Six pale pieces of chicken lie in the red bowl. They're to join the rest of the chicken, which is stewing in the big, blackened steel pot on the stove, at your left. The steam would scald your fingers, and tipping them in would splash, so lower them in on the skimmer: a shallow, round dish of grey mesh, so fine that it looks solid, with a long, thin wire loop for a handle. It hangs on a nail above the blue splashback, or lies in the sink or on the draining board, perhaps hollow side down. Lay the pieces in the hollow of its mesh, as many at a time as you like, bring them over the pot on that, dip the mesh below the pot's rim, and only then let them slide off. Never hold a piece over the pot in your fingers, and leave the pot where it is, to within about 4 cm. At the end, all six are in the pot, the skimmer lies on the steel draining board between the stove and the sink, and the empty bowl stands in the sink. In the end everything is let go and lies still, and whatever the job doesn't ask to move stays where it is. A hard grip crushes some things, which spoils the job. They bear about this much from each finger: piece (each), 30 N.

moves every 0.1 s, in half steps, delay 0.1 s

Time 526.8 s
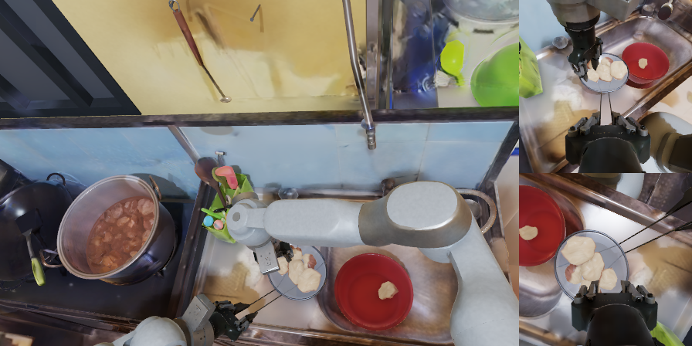C557 R450754332500600500403500475045e531645310 L435736302536586537572499431026e348623225

R502452500
R526424495e551466511
R554414485e578456510
R559432482
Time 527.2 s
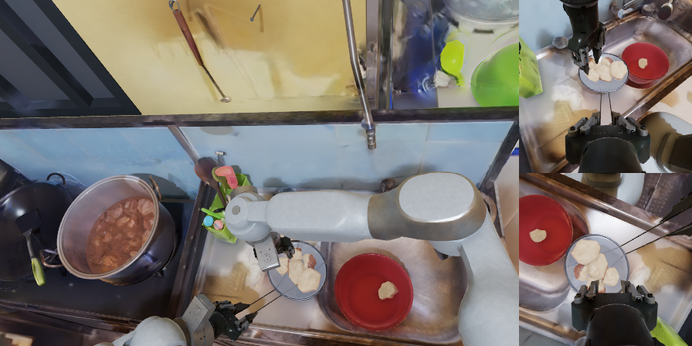C557 R454744331501600500403500476045e535640311 L435736302536586537572499431026e348623225

R548452484
R525478487
R507492495e510484500
hold
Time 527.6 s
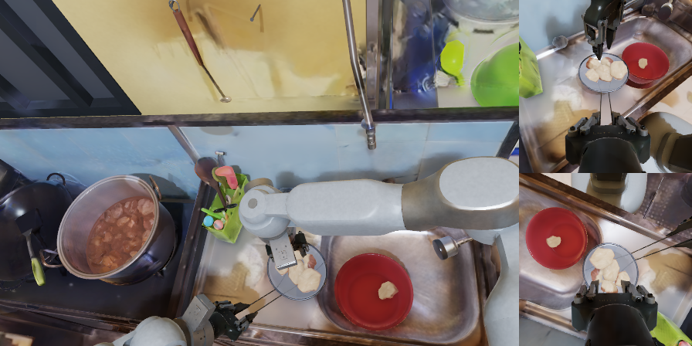C557 R462736329500600500403500476045e546635312 L435736302536586537572499431026e348623225

hold
hold
hold
R520508494502508500512
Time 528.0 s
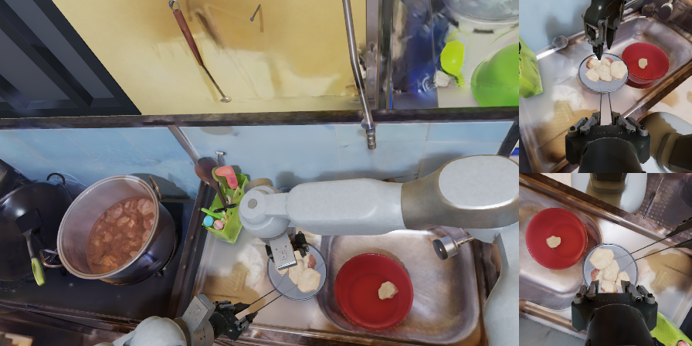C557 R462736329500600500403500476045e546634312 L435736302536586537572499431026e348623225

R537516491502516500512
R558526486502522498509
R565532481505526497500
R560530478502522498500e542494495
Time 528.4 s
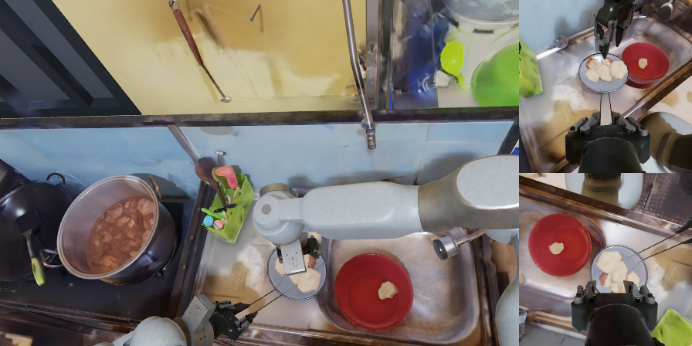C557 R470739328500600503401501489057e553635311 L435736302536586537572499431026e348623225

R558528478502522498500e540490492
R565526485505526497500
R559526484504522499500
R559528480502522498500
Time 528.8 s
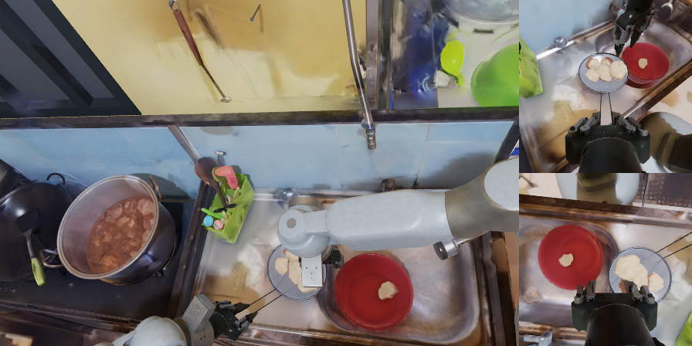C557 R481744325502600506400502507057e562634310 L435736302536586537572499431026e348623225

R564530479502526498500
R557528481502524498500
R558530479502524498500
R562530478505526497500e540506484
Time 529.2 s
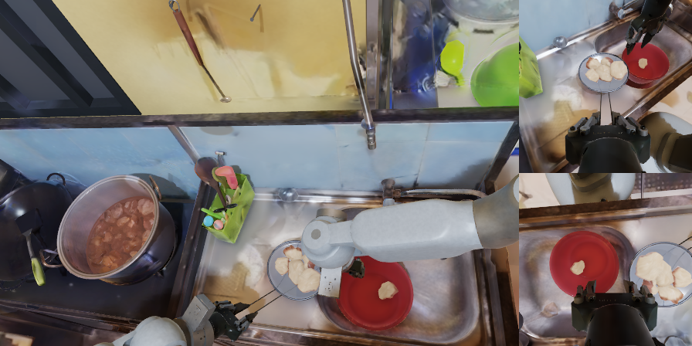C557 R493749322504600508403502525057e571637307 L435736302536586537572499431026e348623225

R560528478503522497500e536504483
R558530479502522498500
R563534483504528499500
R555530481502524498500
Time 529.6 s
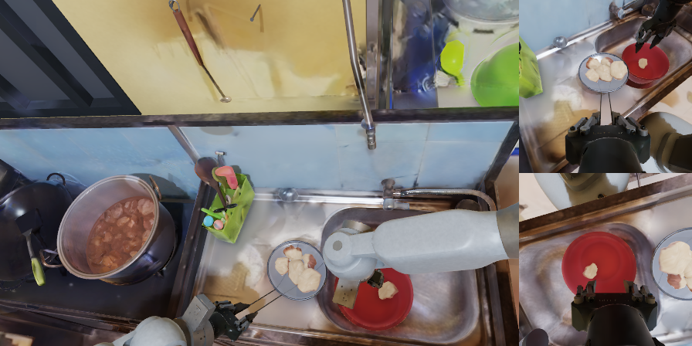C557 R504755319507599511409502542057e578638303 L435736302536586537572499431026e348623225

R544534485502524498500
R539538492504526499500
R533536491503522497500
R523532497503520497500e511536486
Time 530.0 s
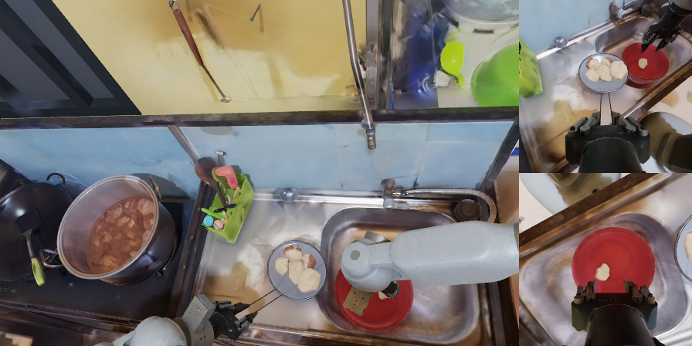C557 R513761317510599512418501558057e583643300 L435736302536586537572499431026e348623225

R514532501502520498500e507540485
R513530499502518500500
R510524502502514500500
R508518502502512498500
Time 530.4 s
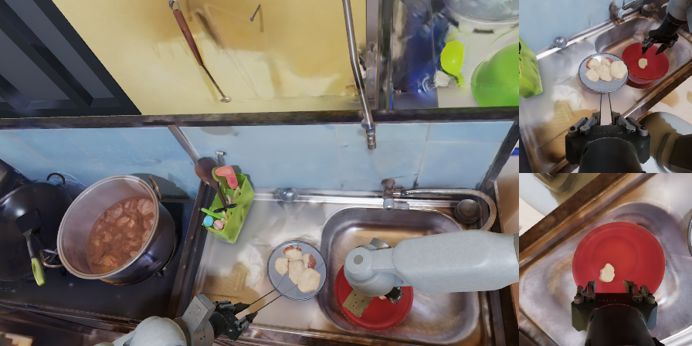C557 R515767316512598513426500567057e584648298 L435736302536586537572499431026e348623225

R507516504500510498500
R503514503500508500500e504528489
R503514505502508500500e507530485
R504516499500510500500
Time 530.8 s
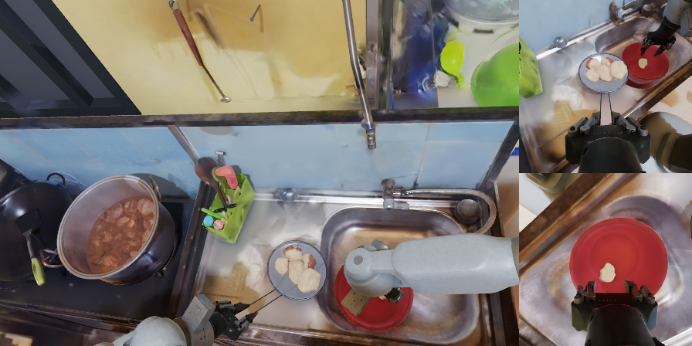C557 R516769317513598513430500572057e584652297 L435736302536586537572499431026e348623225

R506514501500508498500
R504508501
R502504500e504512493
R502504500e506510493
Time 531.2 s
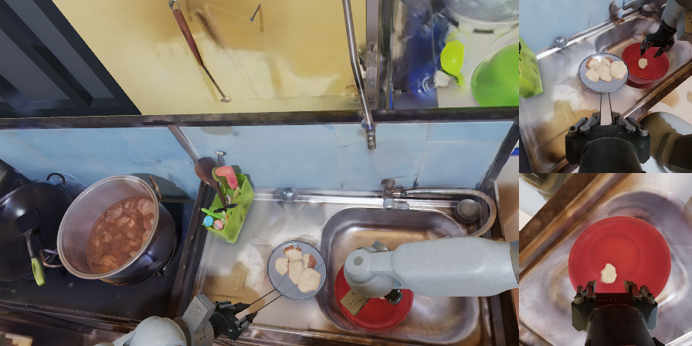C557 R517771317514598513433500574057e584655296 L435736302536586537572499431026e348623225

R502504498
R504502501
hold
hold
hold
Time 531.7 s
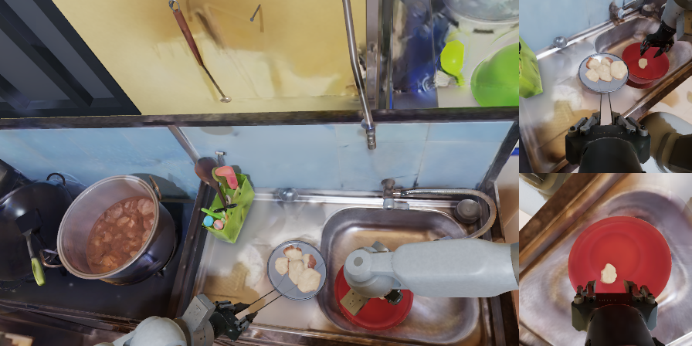C557 R517771317515598513434500575057e584656295 L435736302536586537572499431026e348623225

hold
R502520500
R505538503
R509556504
R511564506e496550479
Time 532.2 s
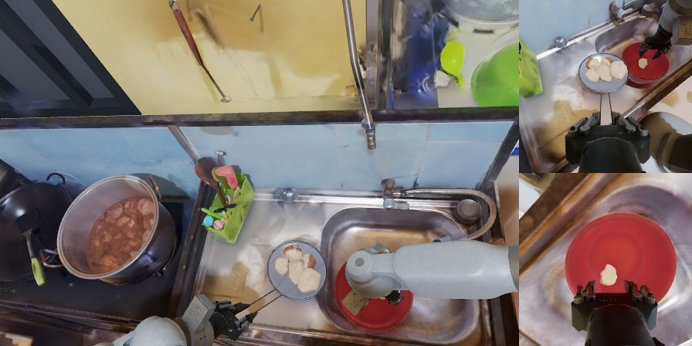C557 R517776318514598513434500575057e584658294 L435736302536586537572499431026e348623225

R511560504500500500494e497550475
R506552499498502500494
R502526502500502500487
R500506502500500500487
